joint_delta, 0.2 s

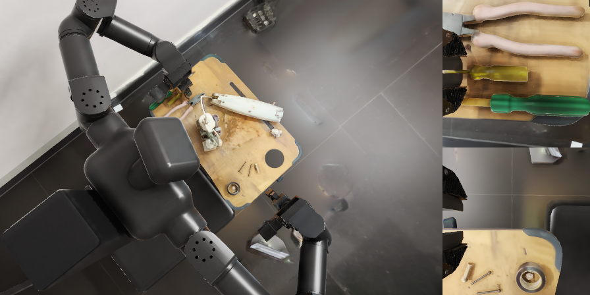R joints -86 -85 110 -119 47 -47 39, 264 -299 109, 0 20 -98, -4 98 20, 25. L joints -74 69 -111 -115 -46 -26 -55, 276 270 24, 0 0 -100, -4 100 0, 4. Camera 126 -145 1460, 8 9 -99, 77 -64 0

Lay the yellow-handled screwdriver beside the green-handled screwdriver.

L504496498502497505502513
